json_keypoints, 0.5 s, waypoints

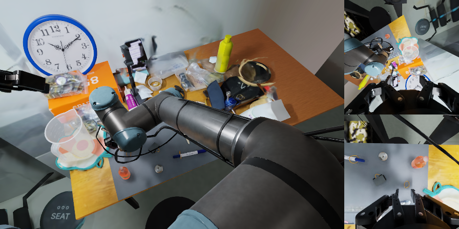R 413 210 49, 0 0 -100, -43 90 0, 41. L 377 355 432, 49 -2 -87, 2 100 -1, 88. Camera 85 -1 769, 56 4 -83, 4 -100 -2
{"right": {"points": [412.8, 210.1, 168.9, 426.3, 182.6, 48.9, 399.8, 237.6, 48.9]}, "left": {"points": [318.0, 357.4, 535.9, 378.4, 408.7, 430.9, 376.3, 301.1, 432.3]}}

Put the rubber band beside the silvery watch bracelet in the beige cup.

{"right": {"points": [391.9, 212.1, 159.6, 405.0, 182.8, 39.6, 379.7, 241.7, 39.6]}}
